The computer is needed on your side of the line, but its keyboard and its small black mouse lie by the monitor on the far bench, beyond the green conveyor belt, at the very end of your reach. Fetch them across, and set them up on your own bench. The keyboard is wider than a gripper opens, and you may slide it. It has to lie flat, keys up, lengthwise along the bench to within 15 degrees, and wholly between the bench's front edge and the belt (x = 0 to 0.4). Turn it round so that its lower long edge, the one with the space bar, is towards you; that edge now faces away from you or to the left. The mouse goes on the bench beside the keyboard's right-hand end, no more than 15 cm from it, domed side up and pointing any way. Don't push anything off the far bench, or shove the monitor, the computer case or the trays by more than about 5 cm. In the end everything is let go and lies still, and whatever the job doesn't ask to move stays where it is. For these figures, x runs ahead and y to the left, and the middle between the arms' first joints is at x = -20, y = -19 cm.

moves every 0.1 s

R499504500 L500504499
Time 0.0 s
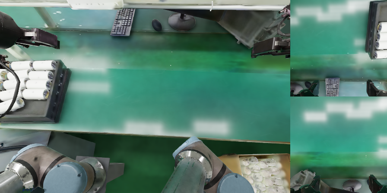C566 R590587321503587549400500506088 L429584330504587550400500509088

R497509500 L500509497
R493522500500500500494 L500522493500500500494
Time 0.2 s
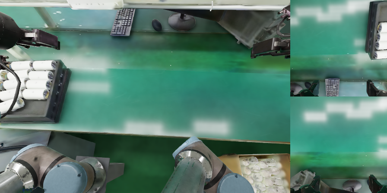C566 R590588321503587549400500506088 L429585329504587549400500509088

R489533499500501500494 L499533489500499500494
R483551501500502501487 L499551485500498499487
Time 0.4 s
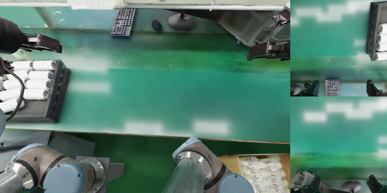C566 R589592321503587549400500506086 L429588328504587549400500509086

R477566503500503502487 L498567482500498499487
R469581510500505503480 L499585485499496497479
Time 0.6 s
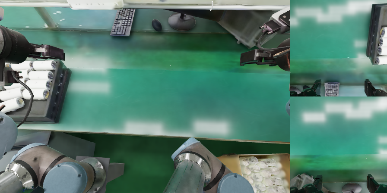C566 R586599321503587549400499507080 L428595326504587549400501508080

R462592515499506504483 L499598489499494496482
R455596525499509506477 L499607501498490494474
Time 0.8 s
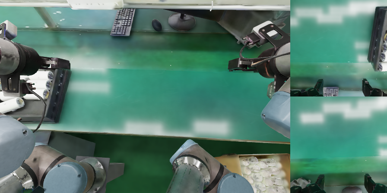C566 R582609323503587549400498509072 L428607325504587549400502505072

R450598533499511508480 L500612511497487492478
R445594543499514510476 L500610528496483490471
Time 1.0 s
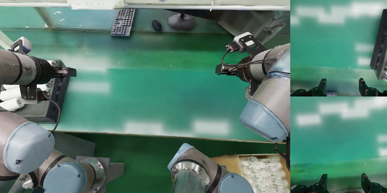C566 R577621327502588548401495514062 L429620326505587548400505501061

R441590550499516511481 L500607542494480489477
R438584558498518513477 L501598558494478487473
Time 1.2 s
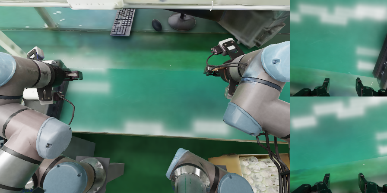C566 R570632333501588547402490520052 L429633331505588547401510493050

R436578564498520514482 L501591571493476486478
R434571571498522515479 L502581583493474485475
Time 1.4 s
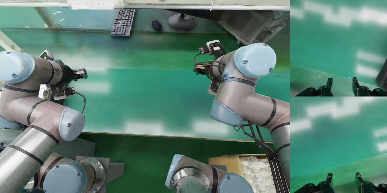C566 R563641341500588547405485528043 L429644339506589545403515483038

R434566576498523516483 L502573591493473485481
R434558582498524516480 L503563599493472484478
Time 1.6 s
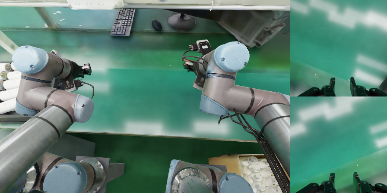C566 R555649350498589546409479537034 L430652349506590543406520472029

R433554586498524517484 L503556604493472484483
R433549589498525517481 L504549609492471484481
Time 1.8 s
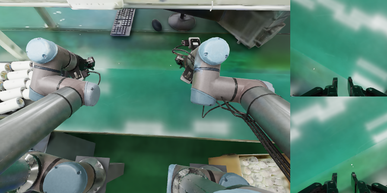C566 R548655360497589545415474546026 L430659362507591541412525460020

R434545592498526518485 L504544612492471484485
R434540594498526518483 L504538614492471484484
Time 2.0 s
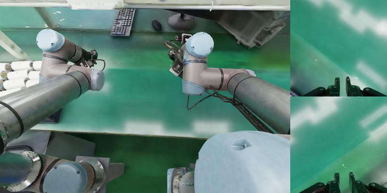C566 R540661371495589545423468555019 L431664375509592539419529449013

R435536596498527519487 L504534615493471484488
R435532597498527519486 L504530616493472484489
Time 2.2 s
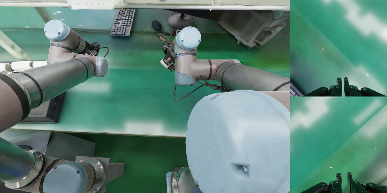C566 R532665382493589545432463563012 L431668389510592537428533439006

R435529598497527519489 L504527617493472484493
R436526599497528519490 L505523617492472484500
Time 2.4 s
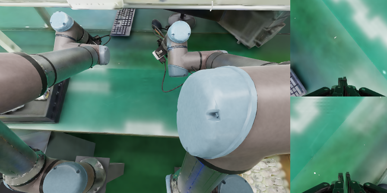C566 R525668394491589545443458571006 L432671403512593536438535430002

R436524600497528519493 L505520618492472484500
R437521601497528520495 L505517618492472484500
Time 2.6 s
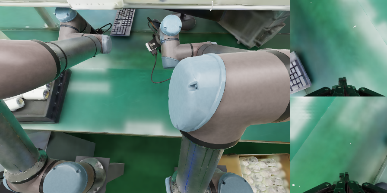C566 R517671406489589545455455577002 L433673417514593534449537422001

R437518601498528520500 L504515618493472484500
R438516602498528520500 L504513615493473485500
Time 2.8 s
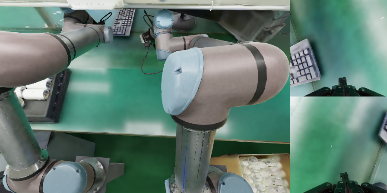C566 R510673418487588546468453582001 L434675431517593533460537416001

R438514602497528520500 L504511611493474485500
R440512600497527519500 L504509601494477487500
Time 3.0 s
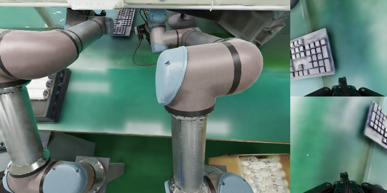C566 R504675428486588546478452585001 L434676442518593533469537412001

R442510597497527519500 L503507592494479488500
R447508588498524517500 L503506577495482490500
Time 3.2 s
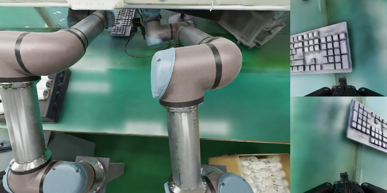C566 R496676443484587547495452587001 L435677457521592532482536408001

R452507580498522516500 L502505564496485491500
R460505567498519513500 L501504548497489493500
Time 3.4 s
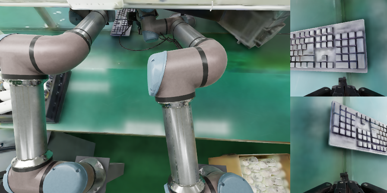C566 R490677453483586548507452588001 L435677465522592532489535407001

R466504556498516511500 L500503535498492495500
R474503542499512508500 L500503522498495497500
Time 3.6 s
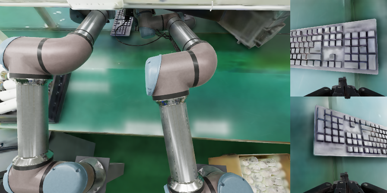C566 R485677460482586549515454587001 L435678470523592532494534406001

R481503530499509506500 L499502513499497498500
R488502519499506504500 L499502506
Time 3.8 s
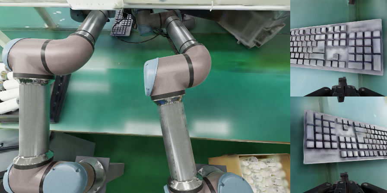C566 R483677464481585549519454587001 L436678471523592532495534406001

R493502511500503502500 L499502503
R496502506 L499502501
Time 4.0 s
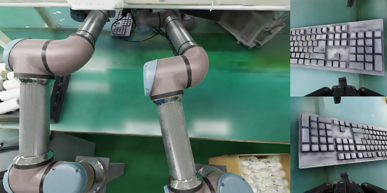C566 R482678466481585549522455586001 L436678472524592532496534406001

R498502502 L499502501
R499501501
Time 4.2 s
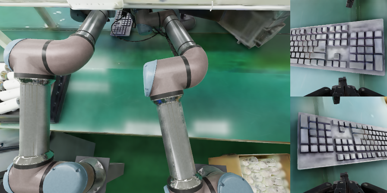C566 R482678466481585549522455586001 L435678472524592532496534406001

hold
hold
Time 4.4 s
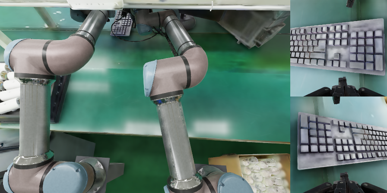C566 R482678467481585549522455586001 L435678472524592532496534406001

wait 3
R499505501 L500503500
R499509502 L500507500
R499517504 L500514501
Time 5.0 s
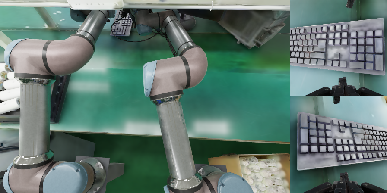C566 R481679467481585549522455586001 L435679472524592532496534406001

R498522506 L500520502
R498524505 L500523502
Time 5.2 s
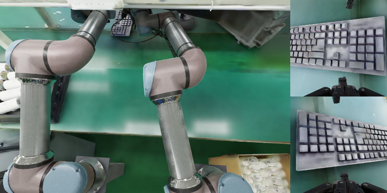C566 R481681467481585549522455586001 L435681472524592532496534406001

R498525504 L500524502
R498524503 L501524502
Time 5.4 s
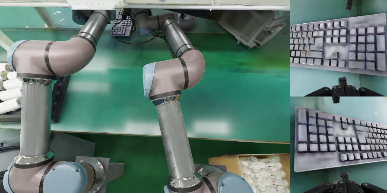C566 R481684468481585549522455586001 L435684473524592532496534406001

R497523502 L501523501
R495518501 L502522500
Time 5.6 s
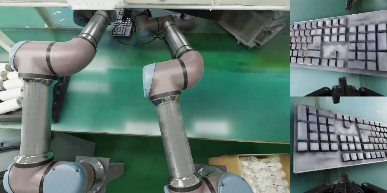C566 R481687468481585549522455586001 L435686473524592532496534406001

R493512501 L503520500
R494507501 L506515499
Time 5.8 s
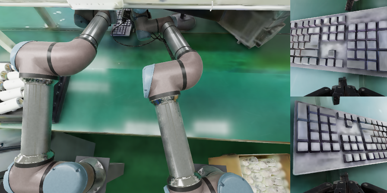C566 R480689468481585549522455586001 L435689473524592532496534406001

R495504501 L508511499
R497502500 L508507499
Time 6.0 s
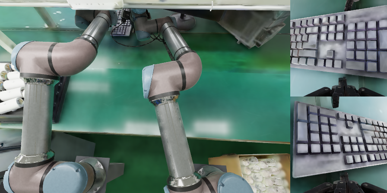C566 R479689468481585550522455586001 L436690473524592532496534406001

R499501500 L506504500
R499501500 L504502500
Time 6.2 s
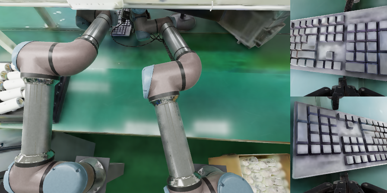C566 R479689469481585550522455586001 L437691473524592532496534406001

L503502500
L502501500
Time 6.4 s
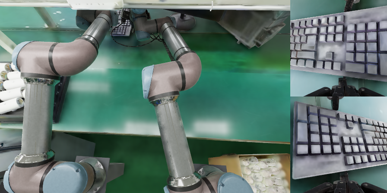C566 R479690469481585550522455586001 L437691473524592532496533406001

L502501500
hold
hold
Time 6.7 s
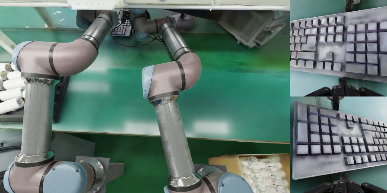C566 R479690469481585549522455586001 L437691473524592532496534406001

hold
L501500500
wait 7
R496500500 L505499499
R496500500 L506499499
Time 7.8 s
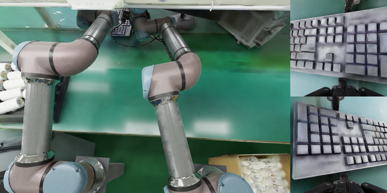C566 R479690469481585549522455586001 L438691473524592532496533406001

R495500500 L507500499
R496500500 L506499499
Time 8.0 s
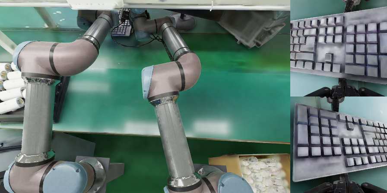C566 R478690469481585549522455586001 L438691473523592532496533406001

R497500500 L506498499
R497500500 L506497500
